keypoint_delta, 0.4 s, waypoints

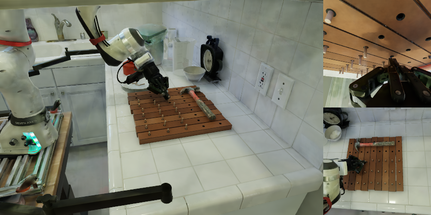R 23 452 838, 53 72 -44, 64 0 77, 4. Camera 500, 0 52 86, 100 0 0

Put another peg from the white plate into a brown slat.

R505504501502499502497499495
